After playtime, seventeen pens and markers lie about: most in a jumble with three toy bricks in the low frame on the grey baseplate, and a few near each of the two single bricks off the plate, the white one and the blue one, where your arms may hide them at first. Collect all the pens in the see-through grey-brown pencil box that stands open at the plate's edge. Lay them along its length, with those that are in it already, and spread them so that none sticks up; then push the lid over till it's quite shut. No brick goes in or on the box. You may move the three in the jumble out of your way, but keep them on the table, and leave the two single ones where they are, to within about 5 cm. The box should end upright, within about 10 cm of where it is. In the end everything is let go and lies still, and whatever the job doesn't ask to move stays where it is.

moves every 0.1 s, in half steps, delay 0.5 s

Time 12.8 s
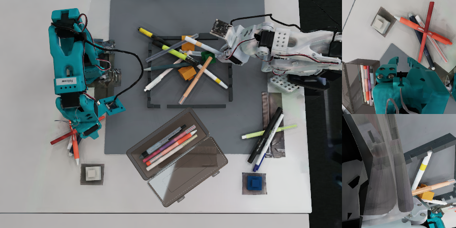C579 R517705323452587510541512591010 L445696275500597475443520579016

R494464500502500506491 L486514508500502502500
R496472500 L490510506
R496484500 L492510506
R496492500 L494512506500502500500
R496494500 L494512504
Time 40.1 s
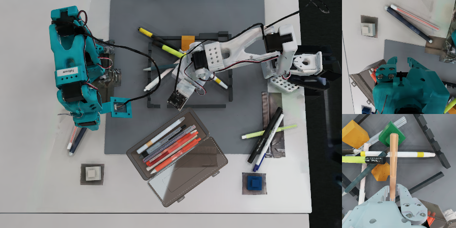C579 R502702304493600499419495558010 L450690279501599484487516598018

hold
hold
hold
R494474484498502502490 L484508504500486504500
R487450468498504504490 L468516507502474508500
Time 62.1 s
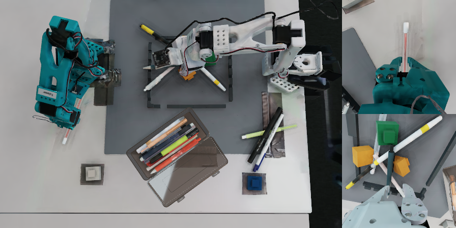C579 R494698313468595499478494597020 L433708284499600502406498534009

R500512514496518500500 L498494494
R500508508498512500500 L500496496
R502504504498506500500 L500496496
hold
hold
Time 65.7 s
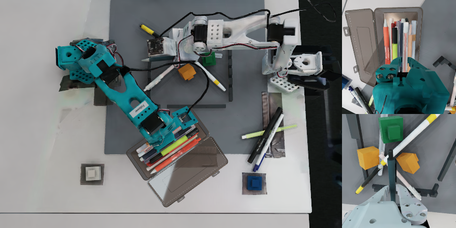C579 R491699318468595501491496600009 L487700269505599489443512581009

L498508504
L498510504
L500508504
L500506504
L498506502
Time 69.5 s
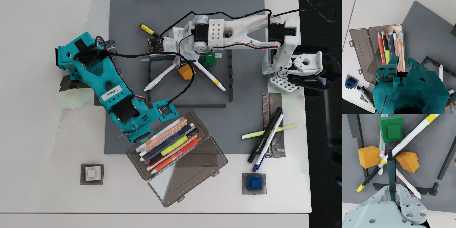C579 R491698318467594501491496600009 L472688274505599488454513588015

R495480444498478500491 L456504509498518500500
R493486430498474502491 L466504507500516500500
R495498428498474500491 L474504506500516500500
R497502436498478498491 L482504506500512500500
R497506436500478496491 L484504506500512500500
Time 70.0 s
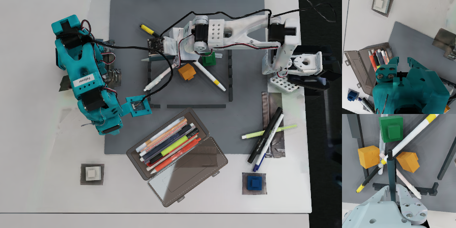C579 R491698316468595501490496599009 L459687276503599485466515593015

R495506432500474498491 L482504504500514498500
R497504440500478500491 L486504504500514500500
R497506440500478498491 L488506502500512498500
R495508432500476498491 L490508502500512498500
R497508436500478498491 L492508502500510498500
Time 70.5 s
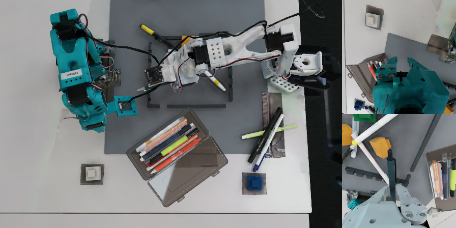C579 R489694300465593492471497596009 L453688278502599484476515596018

R497518438498480502491 L494504502
R493530436498478506491 L496502502
R495530444498480506491
R500538472502490498491
R502544494504498494491
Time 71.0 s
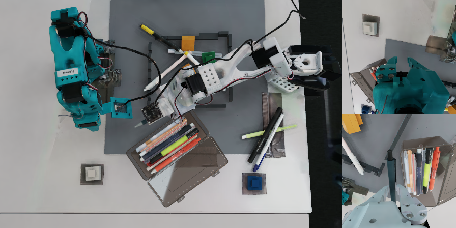C579 R487694282467593484450497586009 L450689278501599483487516598018

R502540500504498494491
R504522500504498494514
R504512500502498496506
R502508498
R502508500
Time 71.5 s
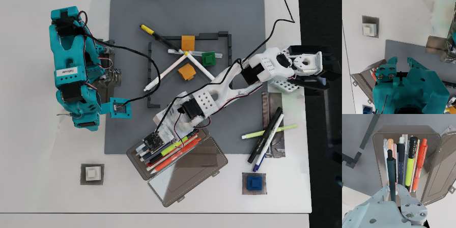C579 R487700272467592479441497581009 L449689278501599483487517598018

R502504500
R502506498
R502506498
hold
hold
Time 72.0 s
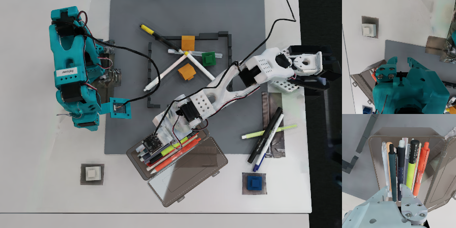C579 R486703272469593480441498581015 L449689279501599484488516598018

R500490500500500502500
R500480500
R502478500498500504500
R500480500
R500480500498500504500
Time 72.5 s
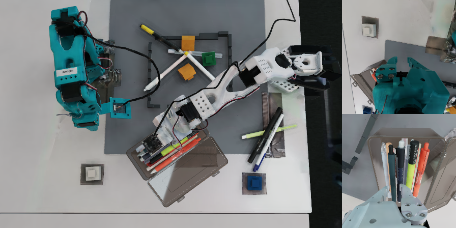C579 R487704272469593480441498580015 L449689278501599484488516598018

R500480500
R500478500498500504500
R500482500
R498486498
R498490498
R500496500
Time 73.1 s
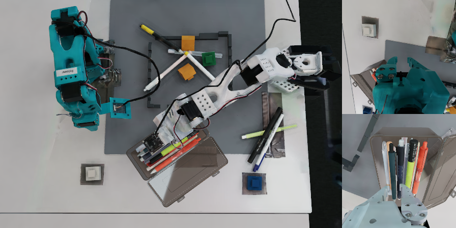C579 R487701272468593480441497580015 L449689278501599484488516598018

hold
hold
hold
R516492524496514498500
R529486546492528498500
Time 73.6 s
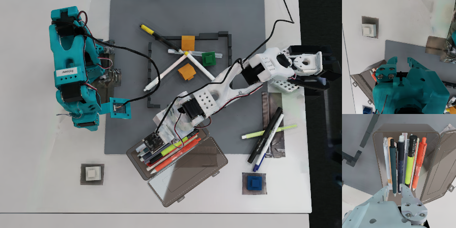C579 R487698272466592478441497580015 L449689278501599484488516598018

R539488557492530498500
R541494561494530498500
R535496551494526498500
R533496551494528498500
R539498555494532498500
R529498544496526498500
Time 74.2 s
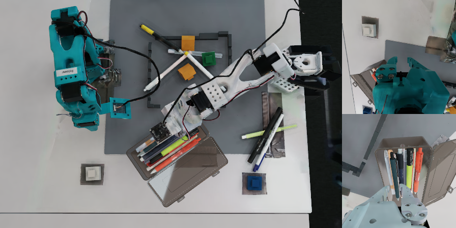C579 R493697279467592480451501587015 L449689278501599484488516598018

R529498542496528498500
R539500551494536496500
R537504549494538496505
R531504543492540496505
R525508534492540496500
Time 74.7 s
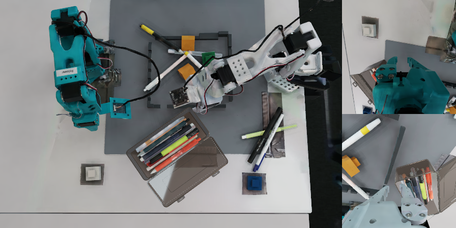C579 R503697292465593484472506596015 L449689278501599484488516598018

R521510530492538498500
R520512526492538496500
R516512522492538496500
R510508514494522498500
R508508512494524500500
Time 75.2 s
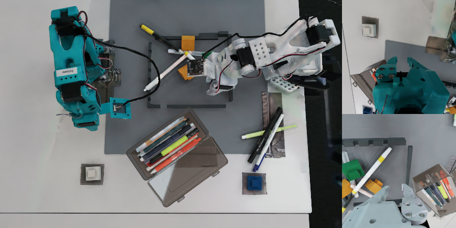C579 R511698303465593490505513599019 L449689278501599484488516598018

R508510512492532498500
R506508510494522500500
R504508508494522500500
R504512510490532498500
R502508508494524500500
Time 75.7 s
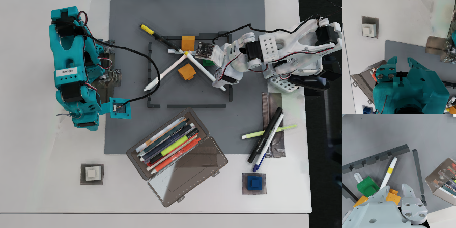C579 R515701307465594493532519593020 L449689278501599484488516598018

R502508506492524500500
R504510508490534498500
R504508506494522498500
R500502504498508502500
hold
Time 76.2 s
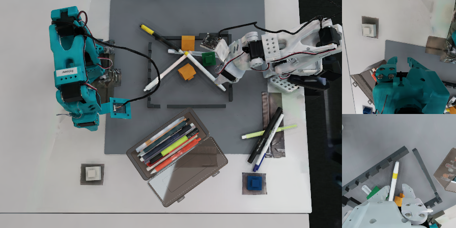C579 R516703309467594495551523583020 L449689278501599484488516598018

hold
hold
R494518502
R490536500
R494538500
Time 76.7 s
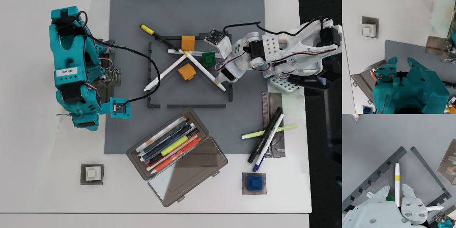C579 R517704310467594495562526574020 L449689278501599484488516598018

R496534502500502494500
R498520502500502494480
R504510502500500494480
R502502502500500498491
R502502502500500498492
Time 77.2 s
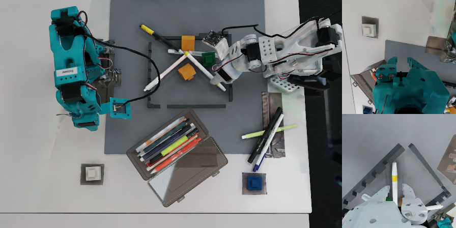C579 R514709310463593495562529573020 L449689278501599484488516598018

R502502500500500498492
R504502500500500498492
R502488502
R500474500
R500456498
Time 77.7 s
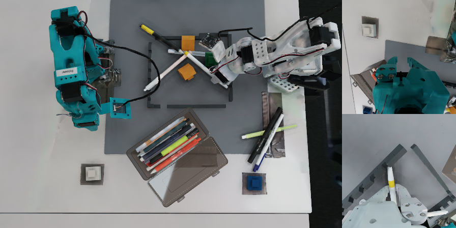C579 R514711310464593495563528573009 L449689278501599484488516598018

R496444498
R494464498
R494486498500500506492
R498494498
R498496498
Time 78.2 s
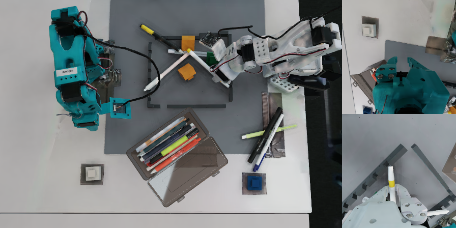C579 R515708310468595496564525572008 L449689278501599484488516598018

R496494498
R496494498
R498496500
hold
hold
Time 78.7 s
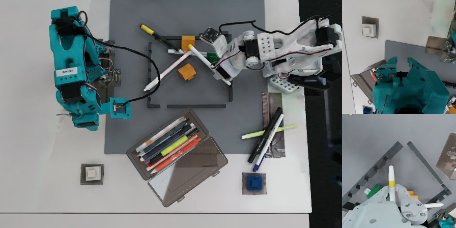C579 R515703310468595496564525573008 L449689278501599484488516598018

hold
R496490492504484498492
R494480484508470496492
R486478476508462496492
R484486472508462494492
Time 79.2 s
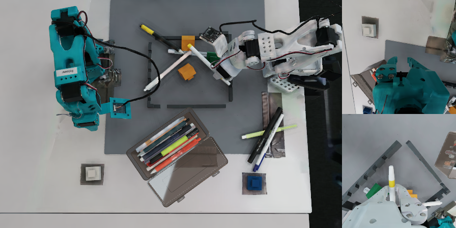C579 R515703310467594496564526572008 L449689278501599484488516598018

R485490470508460494492
R485494468508460494492
R483498468508460494492
R483500468508460494492
R483502468508462494492 L522508518502492498500
R485504470510462494492 L543516537504486498500
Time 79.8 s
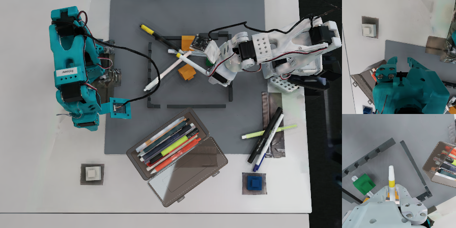C579 R511697305468594493544522587008 L449689278501599484488516598018

R485504470510460494492 L553518545504482496500
R483506470508462494492 L553518545504484496500
R492506482506478496492 L532512527502490498500
R492506482506476496492 L530510526504490498500
R484504474508464496492 L543514539504488498500
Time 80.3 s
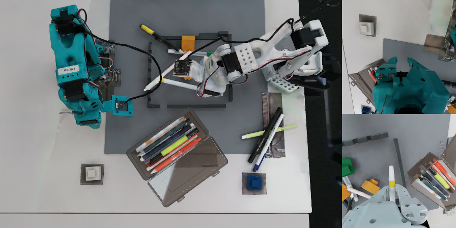C579 R505695296474596490510513599008 L453691282502599485485515598018

R483506466508460496492 L549520545506484500500
R483508466508460496492 L549520545508484500500
R481510466508460496492 L549520547508482502500
R481514466508462496492 L549522549508480504500
R481520466506462500492 L547522549506478506500
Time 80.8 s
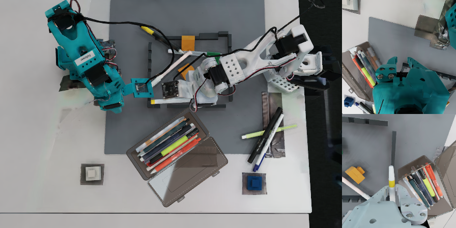C579 R501695290478597489487508599008 L462694290505599488478513597018

R481524466504460504492 L547520547506476506500
R490540480506474498492 L543516539504476506500
R498552492508486490492 L537512535502476506500
R502534498506492492514 L532512529502478506505
R502514500502496498507 L528510524502478506505
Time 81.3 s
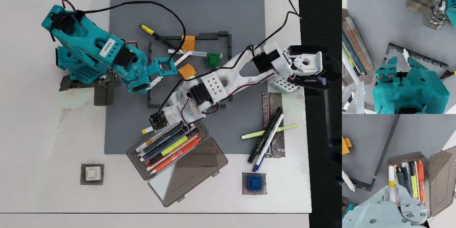C579 R495696280481598489452501588008 L476699303507600494463508593018

R502506498 L522508520502478506500
R504506498 L518508518502478506500
R504496500500496500500 L512506512500482506500
R504488500500496502500 L506504506500488504500
R502484498 L504502504500492502500
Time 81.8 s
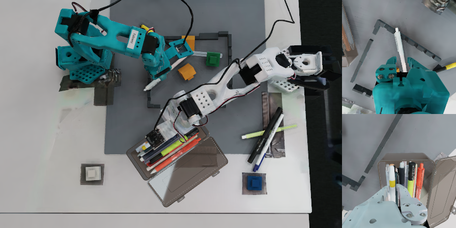C579 R493703278486599491443499582016 L485703311502600497446504584022

R502484500498498504500 L504502504500494502500
R500484500498498506500 L504502504500492502500
R500484500 L504502504500492504500
R502488500498498504500 L506502506500494502500
R500488500 L504502504500494502500
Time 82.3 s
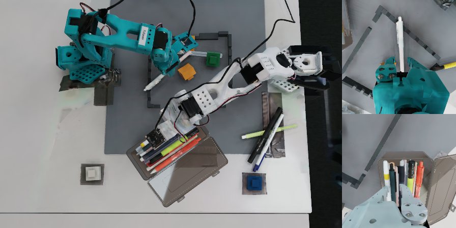C579 R493702278485598490442499582015 L487704313500600498438502578022

R500494500 L502500504
hold
hold
hold
R526492498500494500500 L502518502
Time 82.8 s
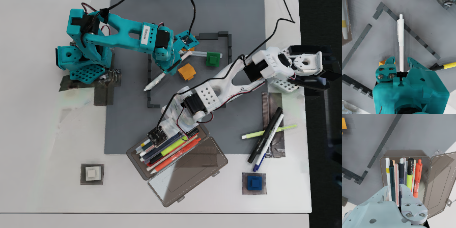C579 R494698278482598489442499582015 L488704314500600498435502576022

R552486499500492498500 L502536500
R564490499498492500507 L500534500
R568496501498492498507 L494526502
R570498499500494496505 L496522502
R570498499498494498505 L496514502500498502477
R570500501498492498500 L494506502500498502477
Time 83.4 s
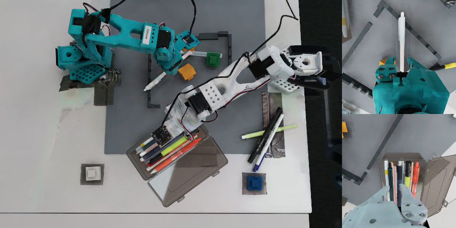C579 R497697278483598489440499580015 L489705314501600498434502575022

R568500501500490496500 L496504502500498502488
R568500501500490494500 L496504502500498502492
R572500503500490494500 L496504502500500502492
R558502505502492494500 L496504502500498502492
R552506503502490496507 L496488502
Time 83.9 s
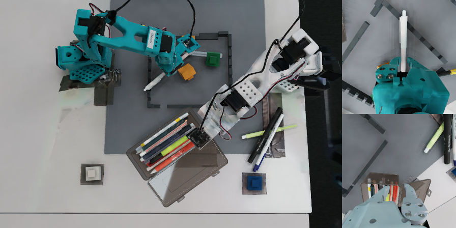C579 R517696278486598487433501574024 L489710314500600498434502575009

R558512503502488494507 L496472500
R550516501502486496508 L500458500
R534514499502488498505 L508452498
R522512500500494498500 L510458498500502494492
R518514500502492498500 L508478498
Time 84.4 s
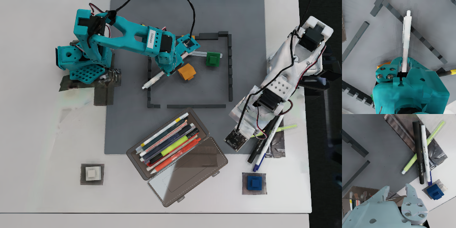C579 R533696278491599485426503567027 L489710314500600498434501575008

R518514500504490498500 L508490498
R514514502504494498500 L506492498
R510514502504494498500 L504492498
R510514502504492498500 L506492498
R510514504504492498500 L506492498
